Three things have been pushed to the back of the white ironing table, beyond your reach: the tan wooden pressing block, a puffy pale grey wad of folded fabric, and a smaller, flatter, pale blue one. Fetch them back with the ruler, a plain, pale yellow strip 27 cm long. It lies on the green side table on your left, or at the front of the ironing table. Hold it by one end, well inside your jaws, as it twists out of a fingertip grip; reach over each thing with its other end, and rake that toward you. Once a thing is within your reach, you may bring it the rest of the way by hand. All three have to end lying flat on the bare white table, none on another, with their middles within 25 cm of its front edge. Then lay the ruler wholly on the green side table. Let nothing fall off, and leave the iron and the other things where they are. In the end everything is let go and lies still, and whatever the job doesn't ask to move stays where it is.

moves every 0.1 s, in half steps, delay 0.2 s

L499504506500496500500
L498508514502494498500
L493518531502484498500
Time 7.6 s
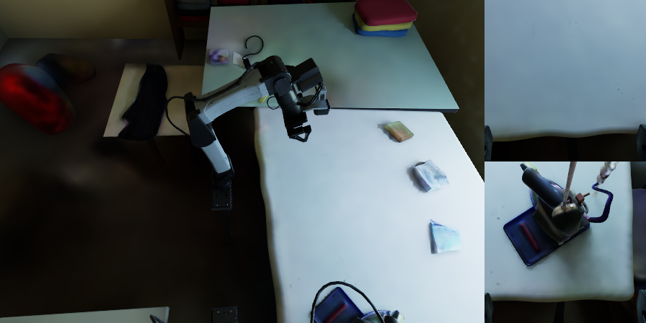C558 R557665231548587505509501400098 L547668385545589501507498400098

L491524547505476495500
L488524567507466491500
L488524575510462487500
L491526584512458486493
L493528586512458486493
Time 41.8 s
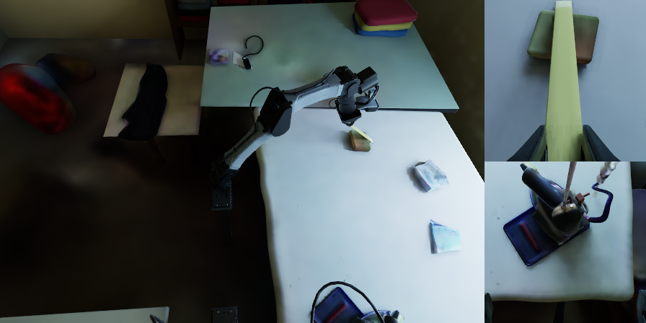C558 R557665231548587505509501400098 L604702420540591506512502401025

L475514502497506504490
L460504498497504506490
L444492495497504504490
L436482494497504504490
L426474495497502504490
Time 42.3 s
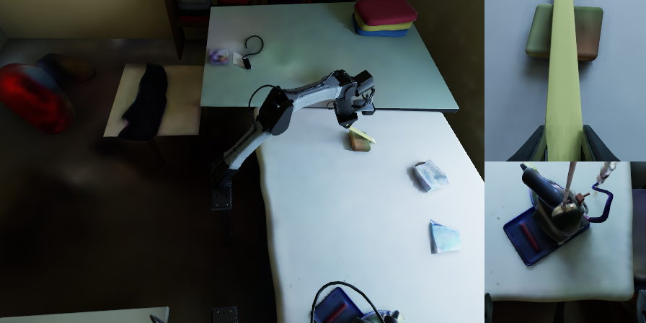C558 R557665231548587505509501400098 L602708421539592505508502400025

L422472496497502506490
L415474497
L412474496497500504490
L406474496497500504490
L404474495499500504490
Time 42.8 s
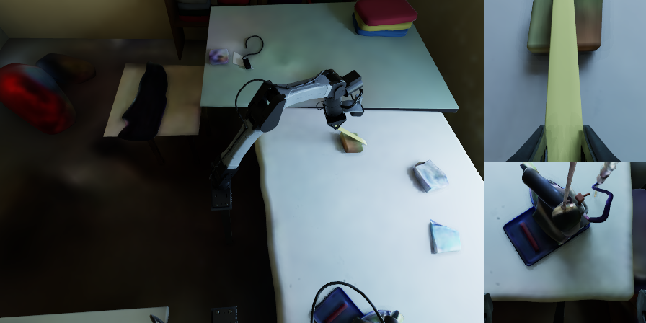C558 R557665231548587505509501400098 L589707420535594503508501400025

L402474495
L400474495500502502490
L400474495500502502490
L402474495500502502490
L402476491
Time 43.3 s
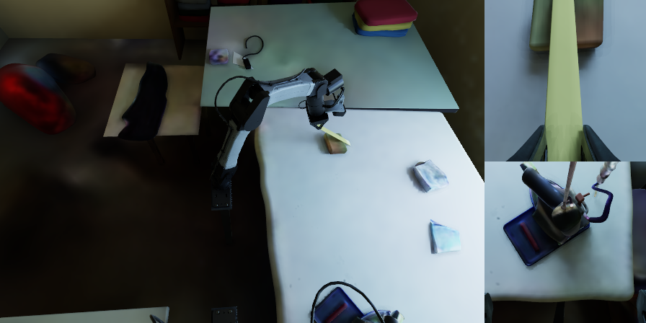C558 R557665231548587505509501400098 L571706419532595503509500400025

L401478489500504502490
L401478489
L403480487
L403482485
L405482483
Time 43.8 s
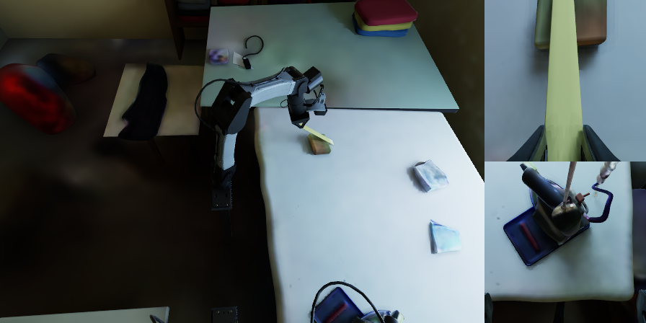C558 R557665231548587505509501400098 L553705419530595504509501400025

L418482483
L428480483498504500490
L448470482
L460460482
L478440484
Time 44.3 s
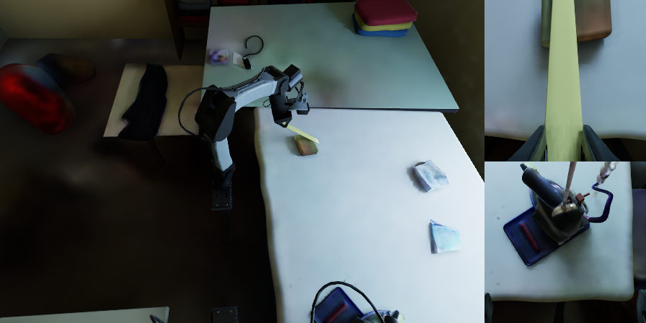C558 R557665231548587505509501400098 L539703419529596504509502400025

L492418487
L502408490499504496490
L506416489
L502446484494502499490
L499464482492502501490
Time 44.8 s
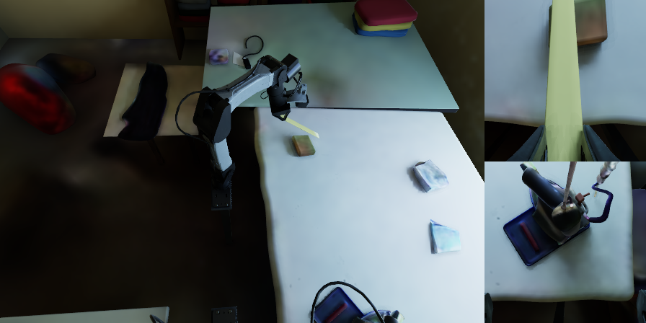C558 R557665231548587505509501400098 L538690419530595506508504400025

L497476481494502501490
L498480486
L498484488
L500486490
L501484492
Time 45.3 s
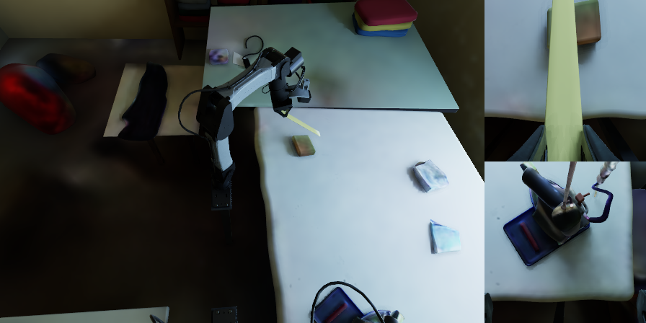C558 R557665231548587505509501400098 L538688418528596503508501400025

L501484494
L501486494
L503488494
L503492494
L503492496
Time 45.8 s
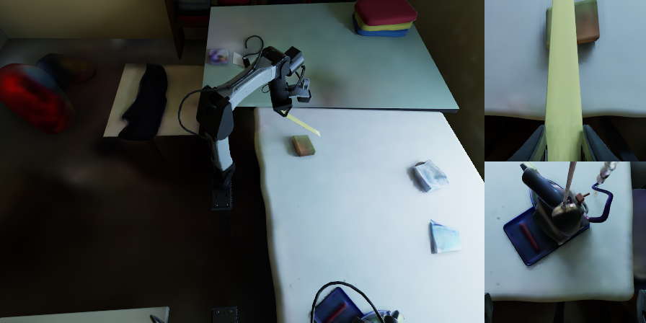C558 R557665231548587505509501400098 L538686418528596503507501400025

L501494496
L500496498
hold
hold
hold
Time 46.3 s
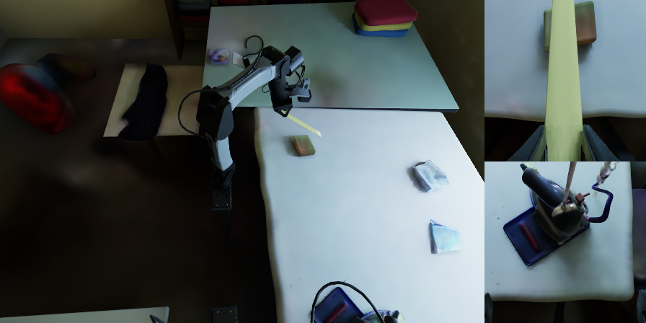C558 R557665231548587505509501400098 L538686417529596502507500400025

L503502496501500496490
L507506491501500494490
L519520479502498490490
L529536470500498486490
L542548462501498480490
L552550464502496474490
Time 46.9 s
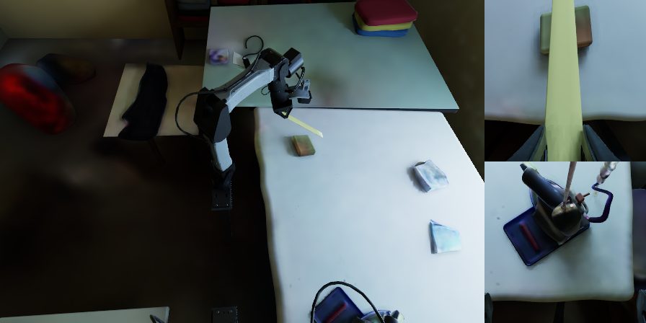C558 R557665231548587505509501400098 L539688413532595502507500400025

L562548463505494468490
L568546466505494466490
L572544469505492464490
L573542471506492462490
L574542469508492463490
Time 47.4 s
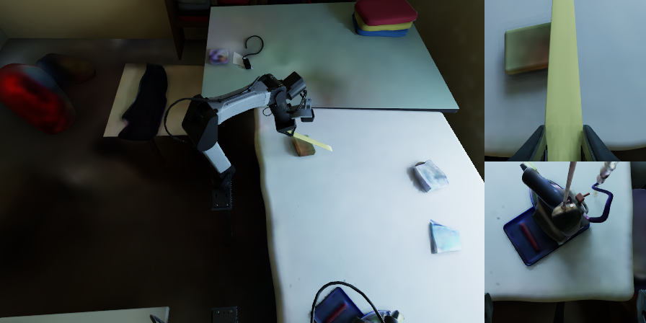C558 R557665231548587505509501400098 L546699401544590501506498400025

L574540469508492463490
L575536471508490461490
L574534477510488461490
L574532479510486459490
L574530479510486459490
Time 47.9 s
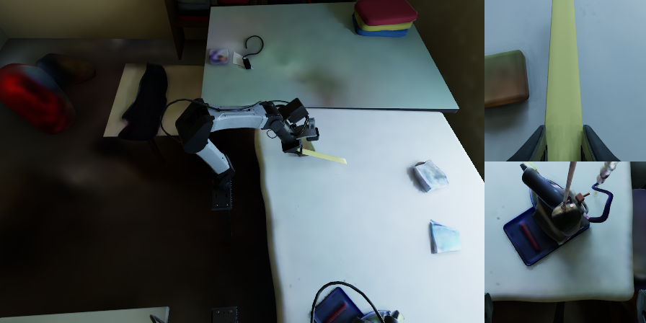C558 R557665231548587505509501400098 L555711389558582500505496400025

L574528477510486459490
L576530477510486459490
L574536479508484461490
L569540482508484463490
L567538484507484465490
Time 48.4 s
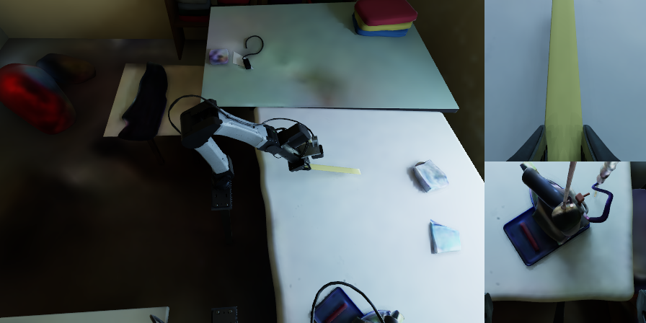C558 R557665231548587505509501400098 L565722378570571501504497400025

L567534486507484465490
L553514498507486469490
L546508503507486471490
L540506504506486473490
L533516499507488479490
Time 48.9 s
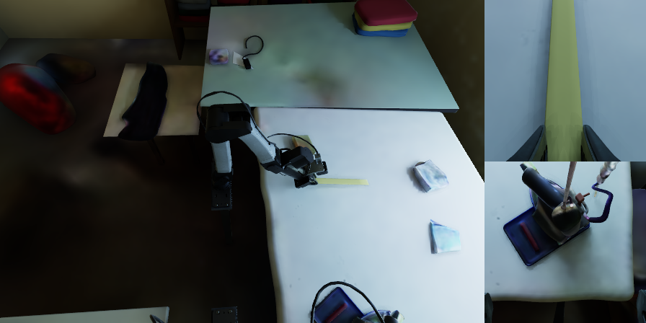C558 R557665231548587505509501400098 L574733371578562503507497400025

L522524503507490483490
L517518509506490485490
L514514512506490485490
L510510512506490487490
L506512513505492491490
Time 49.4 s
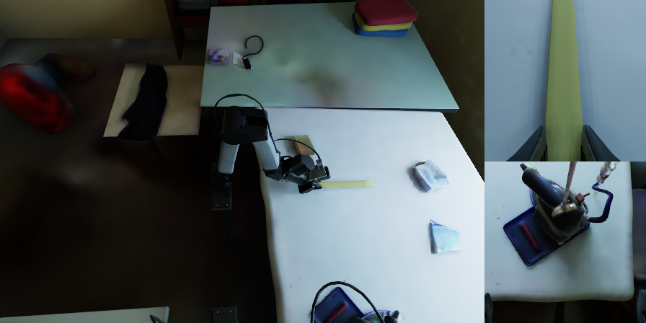C558 R557665231548587505509501400098 L577737369581559504507497400025

L502514514505492493490
L500516516505492493490
L498518516505492495490
L498516516505492495490
L498512516505492497490
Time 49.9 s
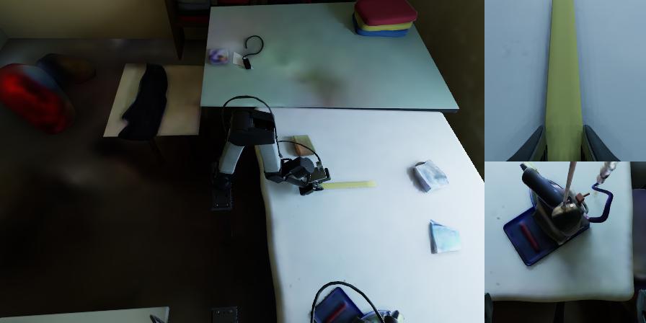C558 R557665231548587505509501400098 L578739368583556504507497400025

L496512516505492497490
L494510515505492497490
L494510515507492497490
L494510515506492499490
L494510515506492499490
